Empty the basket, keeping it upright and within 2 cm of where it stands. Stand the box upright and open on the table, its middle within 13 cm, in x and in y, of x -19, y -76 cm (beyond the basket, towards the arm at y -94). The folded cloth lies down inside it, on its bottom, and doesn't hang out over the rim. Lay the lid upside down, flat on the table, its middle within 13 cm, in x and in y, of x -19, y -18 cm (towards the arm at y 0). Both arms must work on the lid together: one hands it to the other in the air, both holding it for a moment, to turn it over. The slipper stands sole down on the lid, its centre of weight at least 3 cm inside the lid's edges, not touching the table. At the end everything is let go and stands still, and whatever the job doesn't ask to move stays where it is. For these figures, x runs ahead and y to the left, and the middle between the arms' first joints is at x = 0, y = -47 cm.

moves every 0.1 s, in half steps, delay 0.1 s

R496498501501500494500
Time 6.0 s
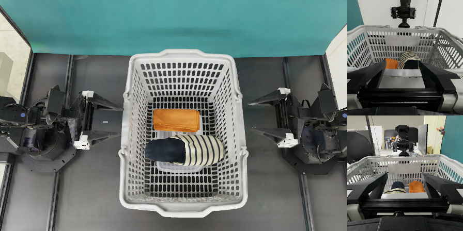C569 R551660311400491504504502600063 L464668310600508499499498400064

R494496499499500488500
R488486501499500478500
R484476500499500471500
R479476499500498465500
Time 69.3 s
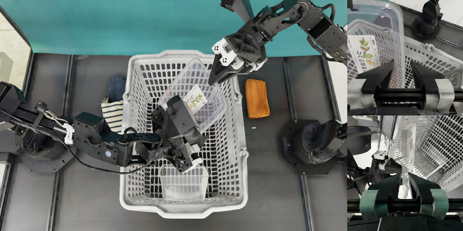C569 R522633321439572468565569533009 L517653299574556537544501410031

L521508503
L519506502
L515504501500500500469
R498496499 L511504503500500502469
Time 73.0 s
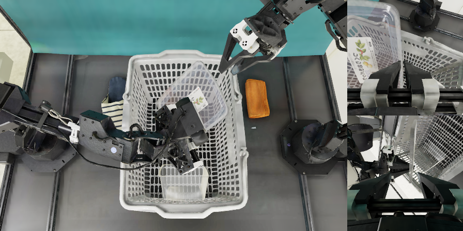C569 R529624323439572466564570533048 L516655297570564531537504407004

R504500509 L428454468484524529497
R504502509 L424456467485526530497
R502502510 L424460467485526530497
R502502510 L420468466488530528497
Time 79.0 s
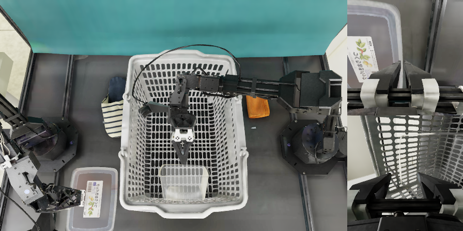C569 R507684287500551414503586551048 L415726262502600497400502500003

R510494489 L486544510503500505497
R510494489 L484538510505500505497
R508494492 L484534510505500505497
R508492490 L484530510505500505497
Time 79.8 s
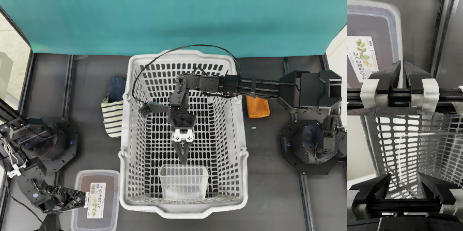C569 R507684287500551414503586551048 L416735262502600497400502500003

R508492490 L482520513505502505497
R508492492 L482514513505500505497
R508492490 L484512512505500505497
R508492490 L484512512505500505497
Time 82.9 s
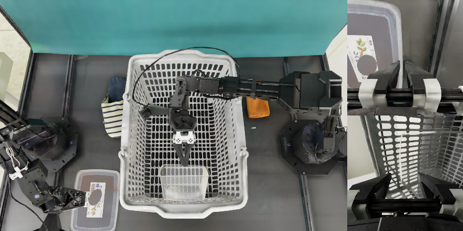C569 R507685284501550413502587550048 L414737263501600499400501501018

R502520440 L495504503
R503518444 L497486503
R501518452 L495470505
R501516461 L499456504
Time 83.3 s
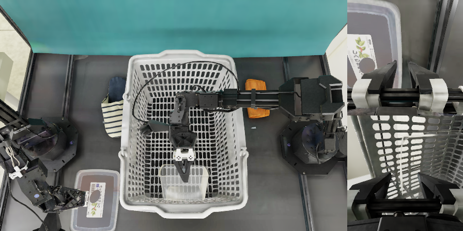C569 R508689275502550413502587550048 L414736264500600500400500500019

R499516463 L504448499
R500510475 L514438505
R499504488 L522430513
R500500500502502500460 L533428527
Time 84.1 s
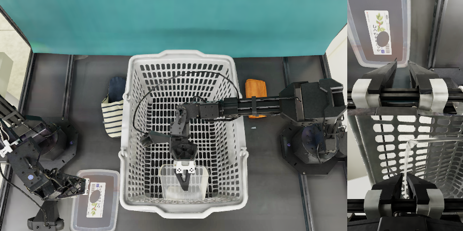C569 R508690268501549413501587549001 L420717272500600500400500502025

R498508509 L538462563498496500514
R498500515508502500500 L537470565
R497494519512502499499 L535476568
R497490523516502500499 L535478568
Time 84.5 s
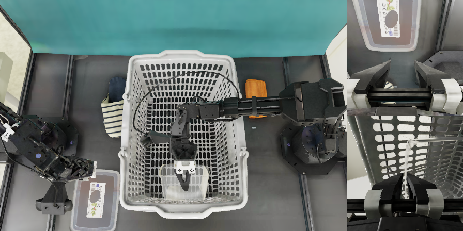C569 R508691268502551414501586551001 L427711285500600500400500502045

R497476530521502501499 L534478572
R494460536523502503499 L533478574
R495450538524502504499 L531478575
R494448536526502506499 L527480576
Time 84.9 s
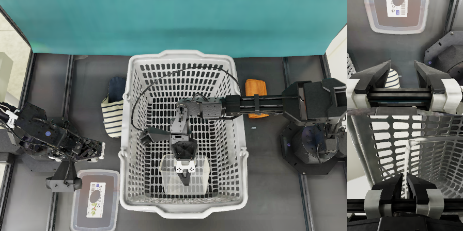C569 R508689272503560420503580560001 L431708297500600500400500502045

R495450538531502507499 L523482577
R494450536531502507499 L521482577
R498456525531502507499 L519482578
R500460516531504509499 L516482581496498499500
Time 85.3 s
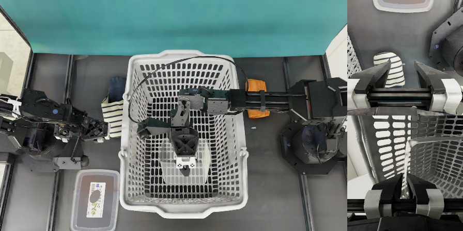C569 R508682277503572431502569572001 L435706311500600500400500502045

R500462508529502509499 L512484582
R501462504529502509499 L510486582
R500464508531502509499 L509486580
R500464508531504509499 L509486580
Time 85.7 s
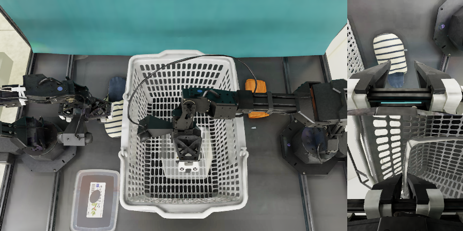C569 R509678279501585447501553585001 L437703327500600499400500502045

R498462511531504511499 L509486580
R500462508531502511499 L508486582496498499500
R500462508531502509499 L508486582
R500462508531504509499 L508486582
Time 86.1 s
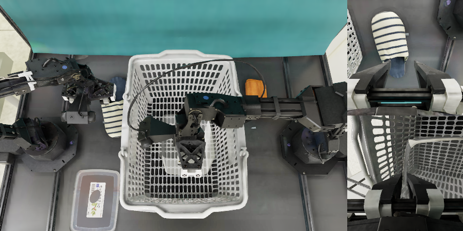C569 R510674280499593463499537593001 L438701342500600499400500502045

R498464511531504509499 L508486574
R498470511527504510499 L507488564496498501500
R496476509520504507499 L507492544
R496476509522506507499 L505492536
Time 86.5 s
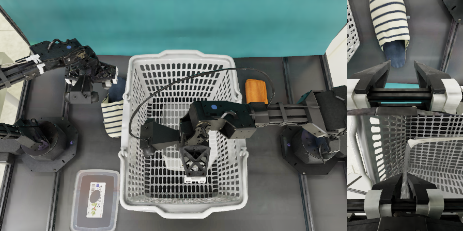C569 R511670280496597476498524597001 L438700352500600498400500501045

R497474511525506508499 L506492533
R496478509526504506499 L504492532
R494484508522504505499 L504494524
R494486508520506505499 L503494514
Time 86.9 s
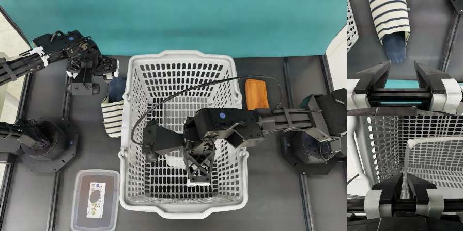C569 R512666281493599488498512599001 L439699357499600497400499501045

R493486512522506507499 L504494507
R492484510524506506499 L501496504
R494486508520506505499 L501496504
R494488508517506504499 L501496504
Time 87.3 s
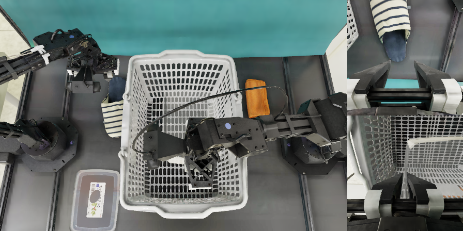C569 R512663281492600501498499600001 L439699358499600497400499501045

R492486510520506505499 L503496503
R492490510516506504499 L503496503
R493494506509506504499 L503496503
R492498508505506503499 L503496503
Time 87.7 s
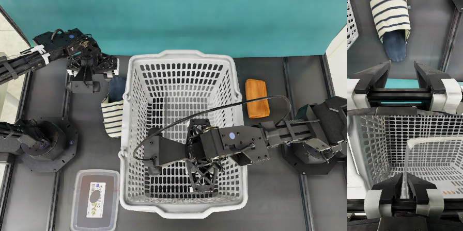C569 R512661282491599508499492600001 L439699358499600497400499501045

R492500508503506503499 L503496503
R491500506503506503499
R492500508503506503499
R492500508503506503499
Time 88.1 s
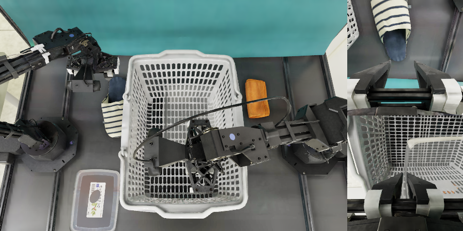C569 R512661282491599508499492600001 L439698358500600497400500501045

R492500508503506503499
R491500506503506503499
R490500509503506503499
R491500506
R493498506
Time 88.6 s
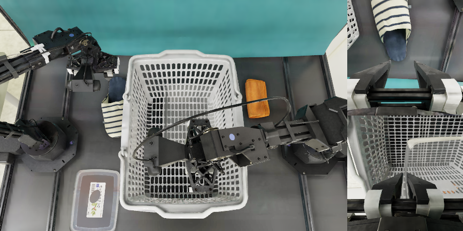C569 R512661282491599508499492600001 L439698359500600497400500501045

R493498506
R493498506
R493500506
R493500506
R493500506
R493500506
R493500506
R495498505
R497498503
hold
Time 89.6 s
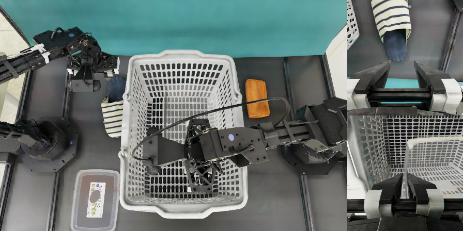C569 R511661282490599509501491600001 L439698358500600497400500501045

hold
hold
R512484499501500504499 L495520495
R525468494 L491540488502498500500
R541446490504500507499 L487560481
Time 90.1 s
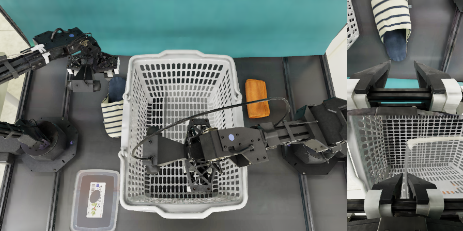C569 R511661283490599510501490600001 L439700358500600497400500501045

R555432482504500509499 L482570476502498500500
R557426480502498510499 L482568476502498501500
R564438474502498508499 L487562479
R569450471 L491556480502500501500
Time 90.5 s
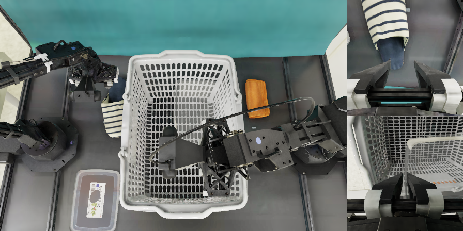C569 R519652280486598512502488599001 L437710356501600498400501499045

R576460467 L489556482
R558476476 L490542484
R557490474503500495499 L492538485
R565500470502500493499 L493540487
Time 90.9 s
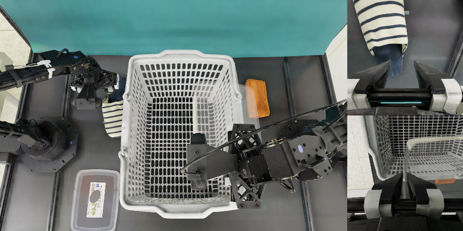C569 R529645274484598512502488599001 L436718355502600500400502499045

R577504461502500491499 L493544487
R560502467501498494499 L493536487
R560502467501498494499 L493536489
R566506467500500492499 L495538489
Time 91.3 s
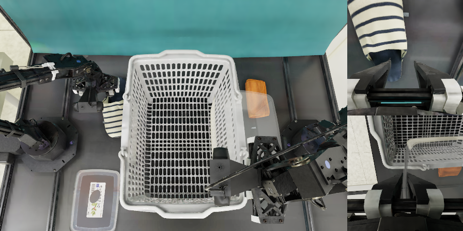C569 R540645268487598513503488599001 L436723354502600500400502499045

R577506461502500491499 L495544489
R558506469502496493499 L493534489
R558506467502496493499 L493534489
R564508468502500491499 L493534489
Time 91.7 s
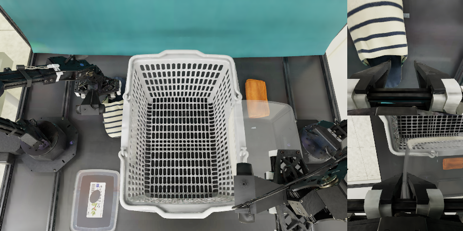C569 R550646262490599513502487599001 L436728354502600500400502499045

R577508461502500491499 L493538489
R558506469501498494499 L493530489
R558506469502496493499 L493520489
R564508468502498491499 L493512489
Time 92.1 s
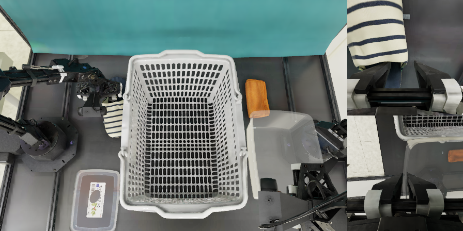C569 R561646256493599512503488599001 L436733354502600500400502499045

R577510461502498489499 L493508487
R558510469502498491499 L491508488
R555520472504498493499 L491508488499500502460
R559532471504500493499 L493508489499500502460
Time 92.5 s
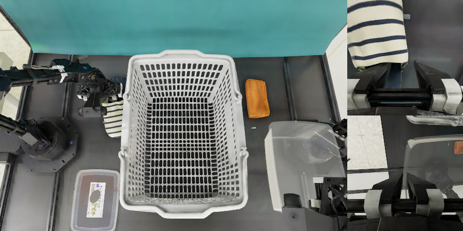C569 R570647250496599512503488599001 L436733354502600500400502499037

R568540465502498491499 L493506489499500502470
R551532473502496493499 L493506489499500502490
R533548482503498495499 L493506489
R522568488 L493506489
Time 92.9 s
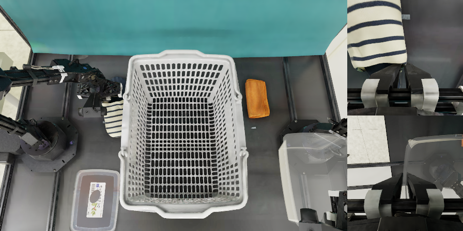C569 R579652244499599512502488599001 L436733354502600500400502498002

R522584488 L493506489
R518562491 L493506489
R514564497 L494494491
R508574500 L496482493
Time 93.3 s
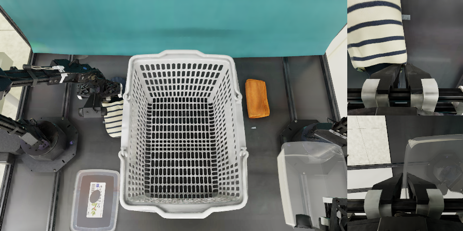C569 R581663242499599512503488599001 L436733354502600500400502498002

R506586499 L496472493
R506566501 L500474498
R506566501 L504464499
R506576501 L508454498
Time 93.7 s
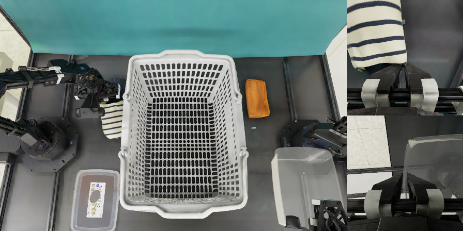C569 R581674242499599512503488599001 L434730352499600499400499498002

R508588500 L510444498503502497499
R509566502 L510456500
R509566502 L510458483
R506578501 L513456468501504498499
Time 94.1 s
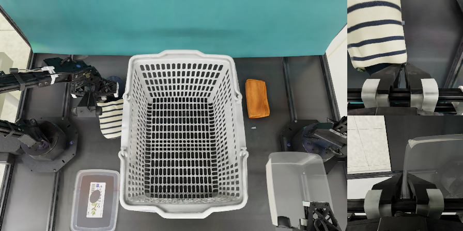C569 R581687242499599512503488599001 L434723350499600499400499499002

R506592501 L514452455501506498499
R509572502505498495499 L510464467
R509572502505498495499 L510464458501504498499
R509582502 L511462446501504498499
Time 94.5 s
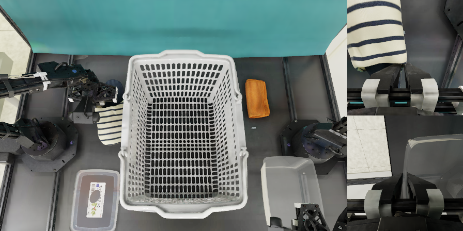C569 R581697241499599511502489599001 L435717343499600499400499501002

R507592502 L512460433501508498499
R507586504 L511460429501508498499
R508578506 L509460428500508498499
R510562506 L508468440
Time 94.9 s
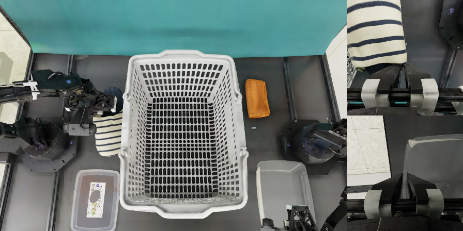C569 R581711240500599511502489599001 L436711330500600500400500505002

R510562508 L508470451
R510566508 L512470458501504498499
R511570510 L512476472
R509566510 L513484486
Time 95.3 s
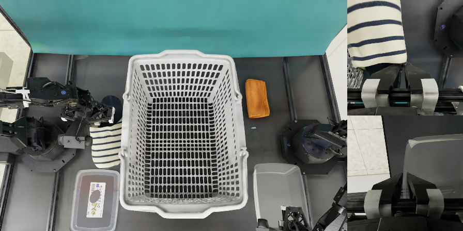C569 R581719240500599511502489599001 L436708322499600500400499507002

R509546510 L510490500
R509528510 L511490503
R509518512 L511490503
R509514510 L511490503
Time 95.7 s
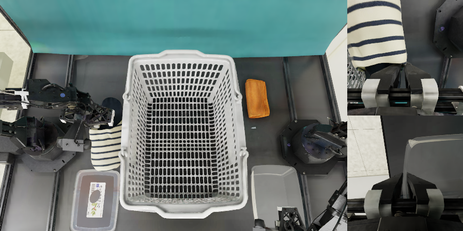C569 R581725240500599511502489599001 L436707321499600500400499508002

R508510508504500499529 L511492502
R505504505502500500529 L511492502
R503502503502500500520 L511492502
R505502503 L509492504
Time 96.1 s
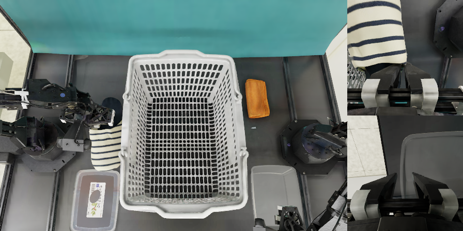C569 R582726241501599513502487599028 L436707321499600500400499508002

R505502503 L509490504
R503502503 L509492502
R503502503 L511492502
R503488503 L511492502
R503472503 L509492504
R500454502 L509492504
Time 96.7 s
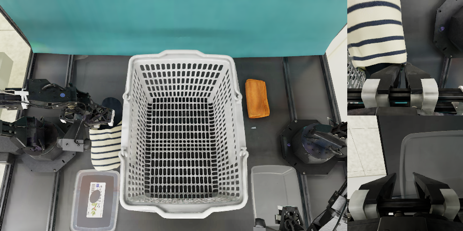C569 R582725242501599514502486599029 L436707321499600500400499508001

R500442498 L511492502
R498432500 L511492502
R499430506 L509492502
R497446503 L509492504
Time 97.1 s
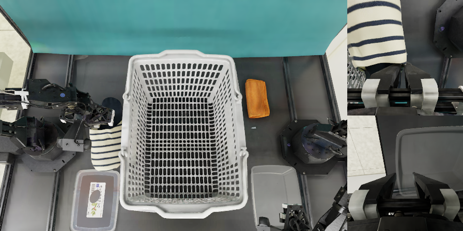C569 R583716242501599515502485599029 L436707321499600500400499508001

R496452507 L509492504
R498456507 L509492502
R496454509 L511492502
R494460510 L511492502
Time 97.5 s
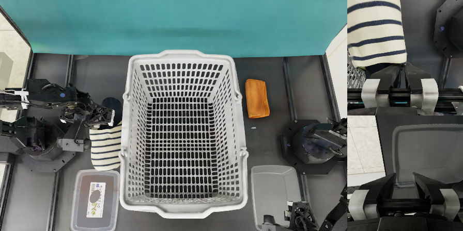C569 R583710244501599515502485599029 L436707321499600500400499508001

R493468506 L509492502
R493472504 L509492502
R493474504 L509492502
R493474504 L509492502
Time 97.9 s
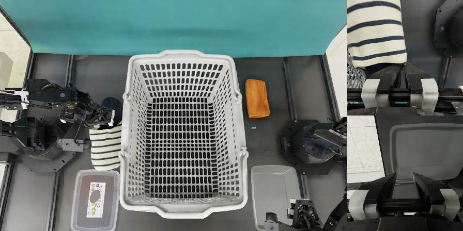C569 R583705245501599515502485599029 L436707321499600500400499508001

R493474504 L511492502
R493474506 L509492502
R493480504 L504496501
R492486500 L504496501
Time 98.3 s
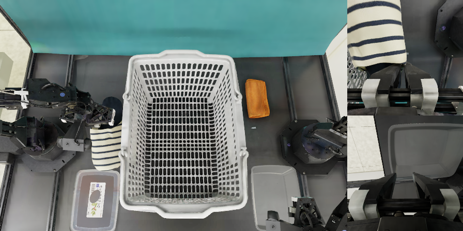C569 R583703246501599515502485599029 L437706321500600500400500508001

R492490500 L504496501
R494490499 L504496501
R494490499 L504498501
R494490499 L504498501
R494492499 L504498501
R493492498 L504498501
R494494499 L504498501
R496494499
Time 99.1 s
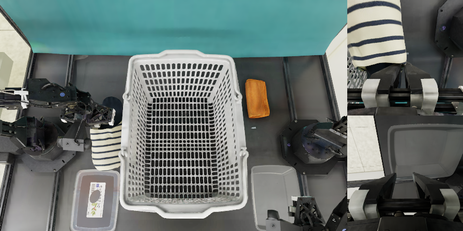C569 R583702246501599514502486599029 L437706321500600500400500508001

R496494499
R496494499
R496494499
R498494499
R496494499
R498496499
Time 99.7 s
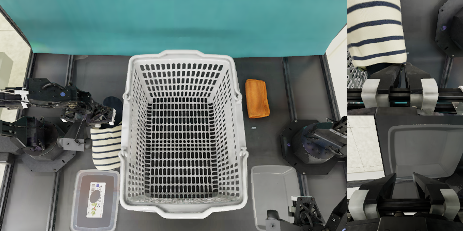C569 R583702246501599514502486599029 L437706321500600500400500508001

hold
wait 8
R499500513498492500534 L495502481
R498500525498486499534 L489504462500500498499
R498502544500478498521 L482508436499504496499
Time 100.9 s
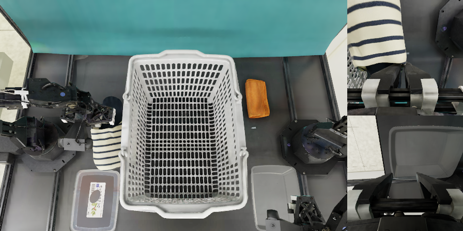C569 R582701247500599512499488599050 L437706320501600500400501506001

R501508553500476498500 L475514422499508496499
R500510551500478498500 L475516424500508498499
R500510551500476498500 L475516424500508498499
R501510555501474496500 L473518422500506498499
